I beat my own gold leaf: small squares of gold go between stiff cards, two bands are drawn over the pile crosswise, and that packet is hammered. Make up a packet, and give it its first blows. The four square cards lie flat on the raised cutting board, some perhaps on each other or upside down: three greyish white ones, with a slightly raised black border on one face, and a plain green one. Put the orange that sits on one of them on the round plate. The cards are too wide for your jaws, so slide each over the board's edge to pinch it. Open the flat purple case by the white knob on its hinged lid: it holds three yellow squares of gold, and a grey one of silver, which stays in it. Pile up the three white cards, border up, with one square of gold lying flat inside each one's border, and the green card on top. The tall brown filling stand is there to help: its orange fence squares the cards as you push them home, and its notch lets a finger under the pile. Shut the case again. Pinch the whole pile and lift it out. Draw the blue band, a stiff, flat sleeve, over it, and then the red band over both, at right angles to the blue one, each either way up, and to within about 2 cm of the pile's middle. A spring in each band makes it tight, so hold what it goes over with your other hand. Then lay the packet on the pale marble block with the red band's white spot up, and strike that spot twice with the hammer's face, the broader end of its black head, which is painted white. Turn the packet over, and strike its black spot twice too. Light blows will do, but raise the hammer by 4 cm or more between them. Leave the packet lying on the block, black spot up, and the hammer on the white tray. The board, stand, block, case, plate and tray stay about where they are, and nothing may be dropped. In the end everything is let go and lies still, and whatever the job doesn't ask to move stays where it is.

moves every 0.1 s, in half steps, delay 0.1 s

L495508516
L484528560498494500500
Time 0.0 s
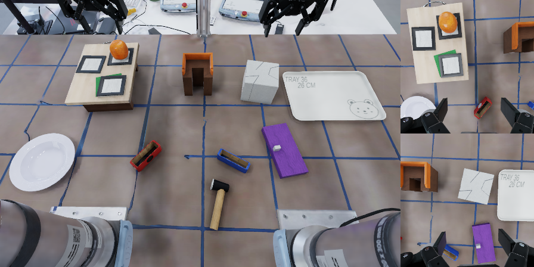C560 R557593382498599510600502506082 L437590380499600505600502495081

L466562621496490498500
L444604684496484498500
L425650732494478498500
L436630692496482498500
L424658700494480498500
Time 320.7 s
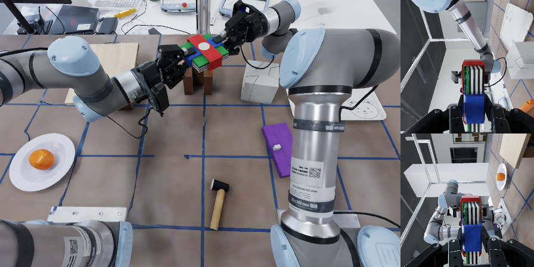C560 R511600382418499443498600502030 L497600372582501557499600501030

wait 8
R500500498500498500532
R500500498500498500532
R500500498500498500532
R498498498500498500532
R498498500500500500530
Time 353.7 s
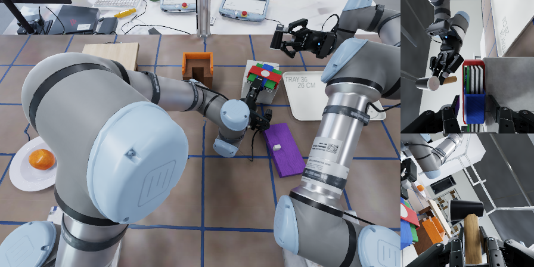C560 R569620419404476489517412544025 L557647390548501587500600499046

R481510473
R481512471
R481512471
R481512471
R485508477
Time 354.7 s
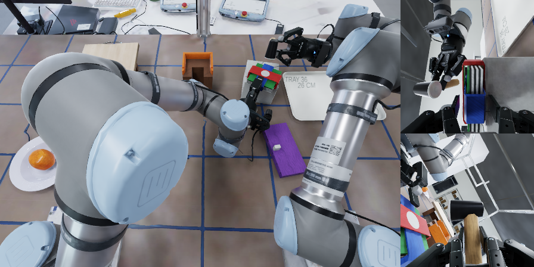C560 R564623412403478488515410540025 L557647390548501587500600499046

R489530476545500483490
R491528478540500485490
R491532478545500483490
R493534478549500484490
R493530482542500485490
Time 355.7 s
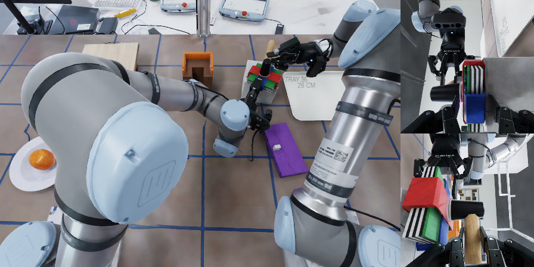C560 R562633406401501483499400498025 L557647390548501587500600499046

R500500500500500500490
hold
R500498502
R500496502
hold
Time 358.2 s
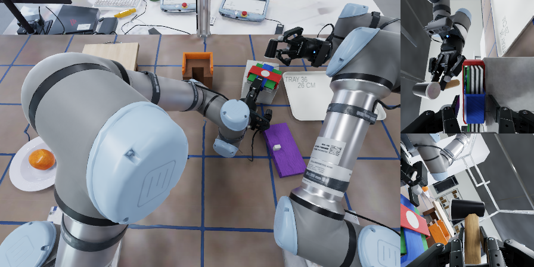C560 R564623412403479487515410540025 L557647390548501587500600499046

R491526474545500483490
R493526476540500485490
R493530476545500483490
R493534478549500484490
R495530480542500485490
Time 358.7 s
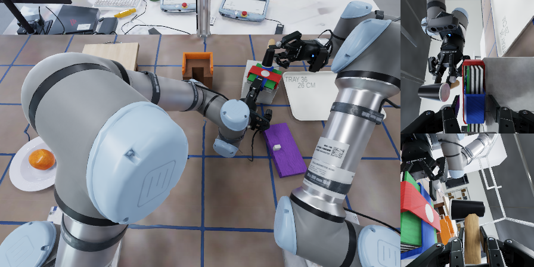C560 R563628409402489484508403521025 L557647390548501587500600499046

R495534482547500483490
R495536482549500482490
R496532486543500483490
R498524490532500489490
R498514494520500493490
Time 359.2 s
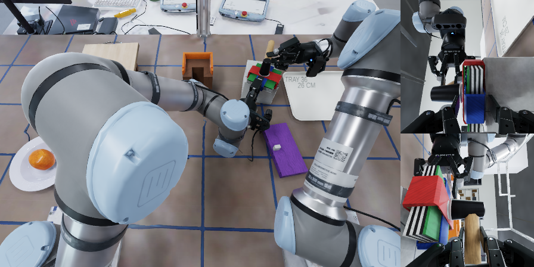C560 R562633406401501483499400498025 L557647390548501587500600499046

R502502500498500502490
R504490506480500507490
R504484506474500511490
R506474512462500513490
R505466516455500517490
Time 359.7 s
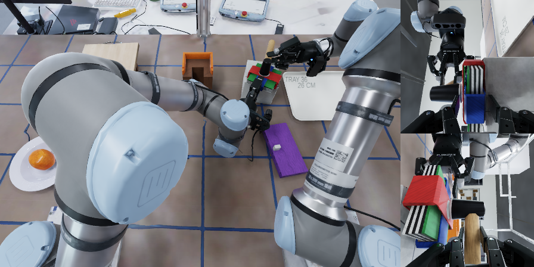C560 R562632406401500483500400499025 L557647390548501587500600499046

R505468516460500515490
R507466518457500517490
R507466522453500517490
R507470520460500515490
R509470524455500517490
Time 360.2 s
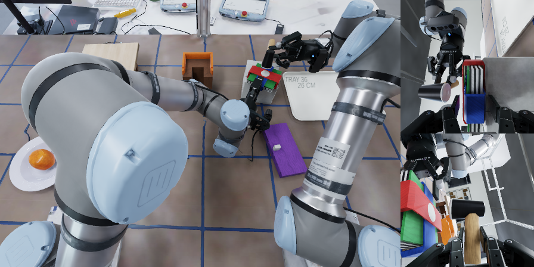C560 R563627409402488484508403521025 L557647390548501587500600499046

R511468528453500517490
R509472526460500515490
R509478524470500511490
R509484520480500507490
R511488520490500504490
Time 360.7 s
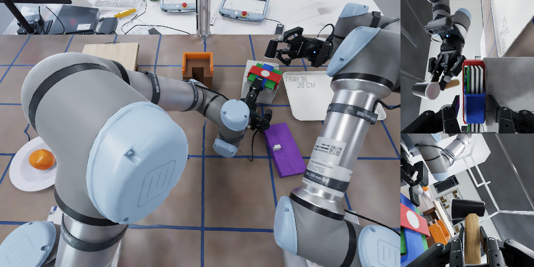C560 R564623412403478488515410541025 L557647390548501587500600499046

R511490518
R513492518
R511494516
R512494514
R512494514
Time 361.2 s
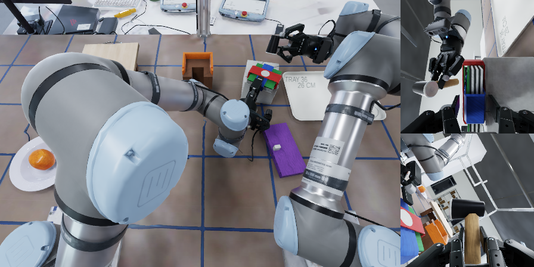C560 R566621415404476489516412544025 L557647390548501587500600499046

R512494512
R512494512
R510494512
R510496510
R508496510
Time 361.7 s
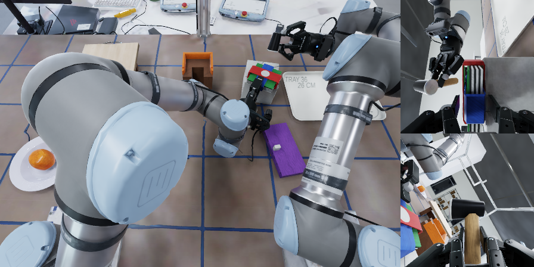C560 R567620417404476489516412544025 L557647390548501587500600499046

R508496508
R508496508
R508496508
R508498508
R508498506
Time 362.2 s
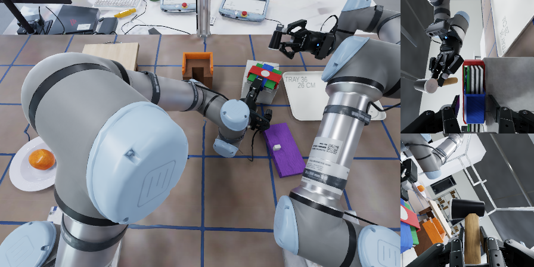C560 R568620419404476489516412544025 L557647390548501587500600499046

R506498506
R506498506
R506498504
R506498504
R506498504
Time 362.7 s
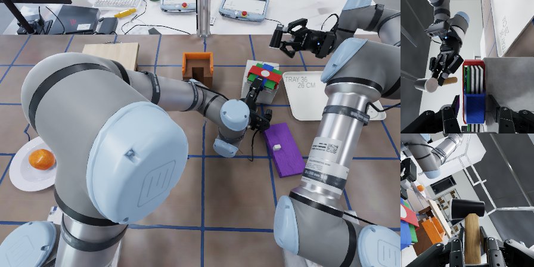C560 R569619420404476489516412544025 L557647390548501587500600499046

R506498506
R506498506
R506498506
R504498504
R504498502
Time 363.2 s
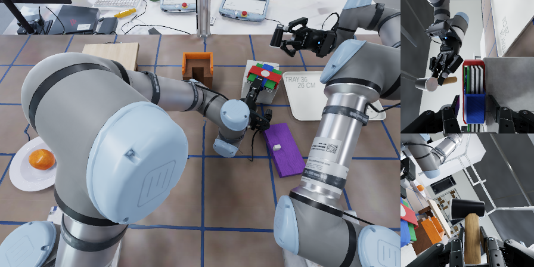C560 R569619421404476489516412544025 L557647390548501587500600499046

hold
hold
hold
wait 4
L500500500500500500460
L500500500500500500460
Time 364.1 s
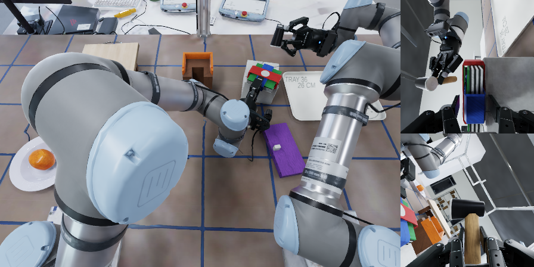C560 R570619421404476489516412544025 L557647390548501587500600499046

L500500500500500500460
hold
L500500500500500500464
L500500500500500500470
L500500500500500500470
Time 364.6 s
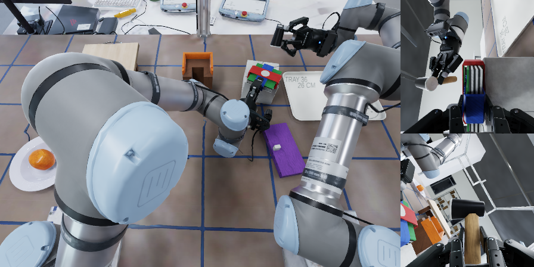C560 R570619421404476489517412544025 L557647390548501587500600499030

L500500500500500500470
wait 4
L500492500
L500484500
L500474500494500490490
L500464500489500478490
L502454500483500463490
L502450500477500455490
L504448500474500447490
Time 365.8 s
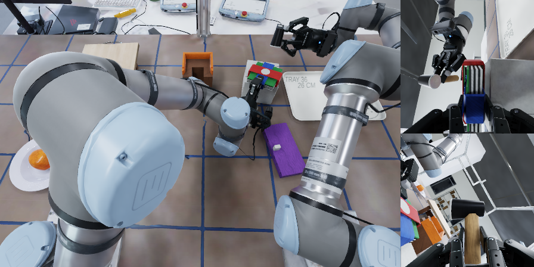C560 R570619421404476489517412544025 L557644390549501587507600495030

L504448498470500443490
L504448498468498441490
L504448498468498439490
L504454498468498439490
L504458500468500439490
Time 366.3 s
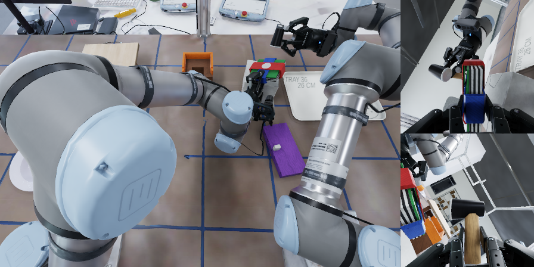C560 R570619421404476489517412544025 L557638390548501588535591480030

L504468500457500419490
L502476500443500396490
L502484500432500376490
L502488500424500364490
L502490500423500355490
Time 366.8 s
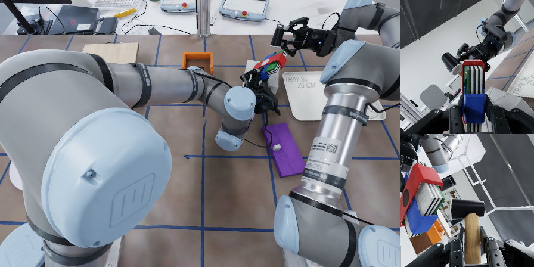C560 R570619421404476489517412544025 L558634390548501588570559460030

L502492500421500353490
L500492500419498351490
L498492504419498351490
L498492504419498349490
L498492504417498349490
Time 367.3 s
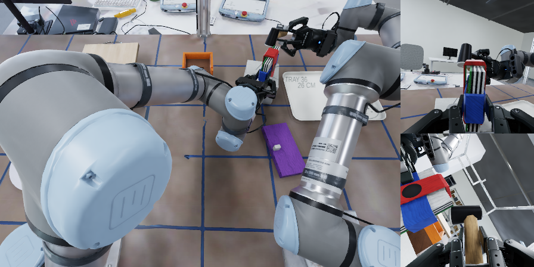C560 R569619421403476489517412544025 L559634389549501587585477453030

L498500502428498370490
L500506502439498392490
L502516500451498410490
L502524500458498425490
L504534498464500433490
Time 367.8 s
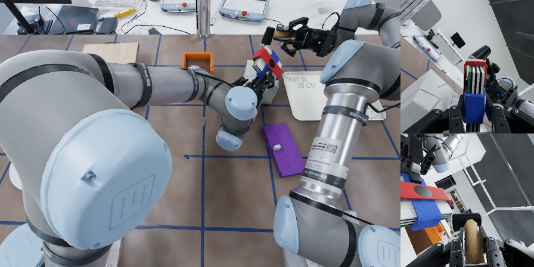C560 R569619421404476488516412544025 L559634389548501587550418473031

L504540498466500437490
L504544498466500439490
L504546496468500441490
L502546498470500445490
L502546498472500449490
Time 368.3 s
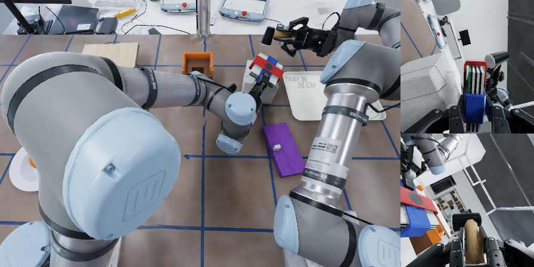C560 R570619421404476488517412544025 L559639389548500588520402490030

L502536498479500461490
R498502498 L502532498485500474490
R496502496 L502526498492500486490
R492506490 L500522498496500492490
R490508486 L500518498
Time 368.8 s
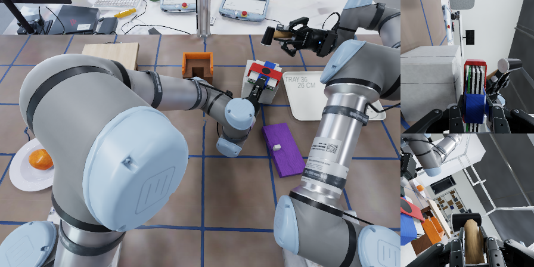C560 R569619421404476489517412544025 L559644389548500588501400500030

R490508486 L500512498
R489508484 L500508498
R489508484 L500506500
R489508484 L500504500
R488508486
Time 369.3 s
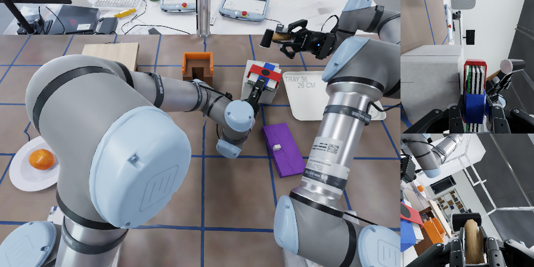C560 R568620418404476489517412545025 L559646389548500588500400500030

R488506486 L500502500500500500516
R488506488 L500500500500500500516
R490506488 L500500500500500500516
R490506488 L500500500500500500516
R492506490 L500500500500500500515
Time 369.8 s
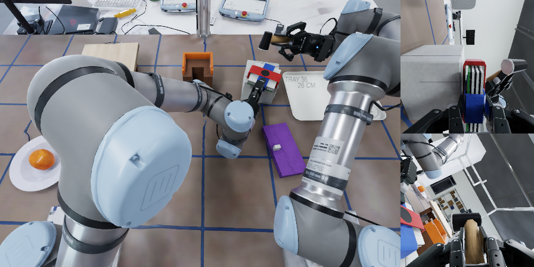C560 R567621416404476489517412545025 L559646389548500588500400500038

R492506490
R494504492
R494504494
R494504494
R494504494
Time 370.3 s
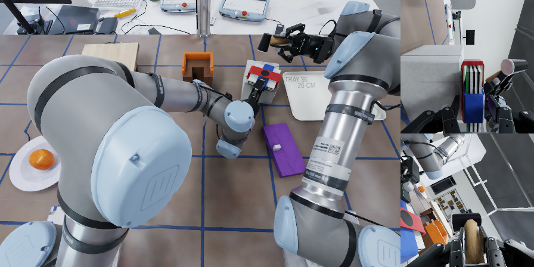C560 R566621415404476489517412545025 L559646389548500588500400500046

R494504494
R492504494
R492504494
R492504494
R494504494
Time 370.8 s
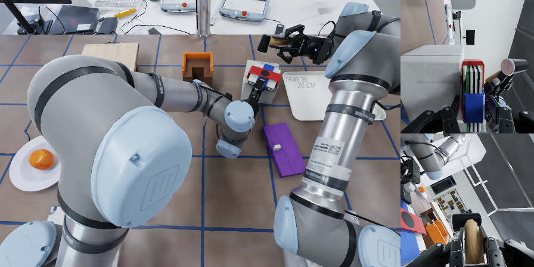C560 R565622414404476489517412545025 L559646389548500588500400500046

R494504492
R494504492
R494504494
R496504496
R496502496
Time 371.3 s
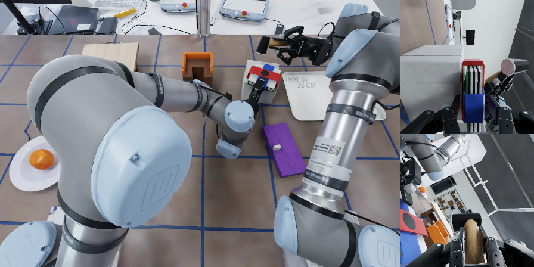C560 R565622413404476489517412545025 L559646389548500588500400500046

R498502498
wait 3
R500500498
R502502496504498500490
R508504490510496500490
R513508484514494502490
